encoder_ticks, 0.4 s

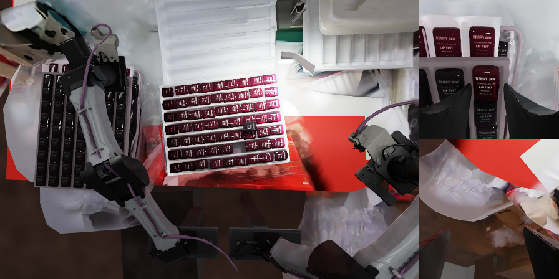R joints -43 109 110 -91 0 -90, 228 -395 281, -2 1 -100, 73 -68 -2, 87. L joints 24 148 136 -58 11 25, 511 337 125, 39 -3 -92, -5 -100 1, 37. Camera 295 -2 939, 4 6 -100, 0 -100 -6
1558,3292,3298,1007,2050,1022,87,2318,3729,3597,1392,2170,2329,37

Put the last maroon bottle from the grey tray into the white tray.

1558,3292,3298,1007,2050,1022,87,2321,3735,3599,1398,2168,2332,37
